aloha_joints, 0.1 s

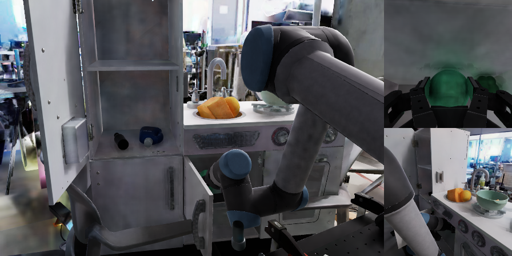R joints -188 -16 87 -216 -96 184, 803 3 30, 80 -21 -57, 25 97 0, 52. Camera -50 518 494, 85 -45 -26, -47 -88 0
[-3.275, -0.282, 1.519, -3.773, -1.673, 3.210, 0.62]

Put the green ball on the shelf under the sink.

[-3.276, -0.276, 1.518, -3.778, -1.672, 3.209, 0.91]
